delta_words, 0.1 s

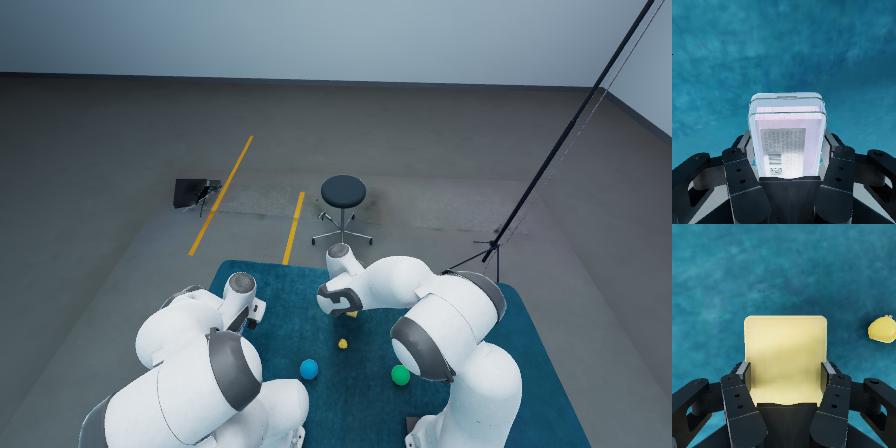R 47 1031 510, 11 99 -5, -35 0 -94, 54. L -364 986 411, -35 94 4, -14 0 -99, 54. Camera 1121, 0 74 67, 100 0 0

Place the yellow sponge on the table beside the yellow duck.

R right 1 near 12 ccw 1 close 40 L right 0 tipaway 0 close 40
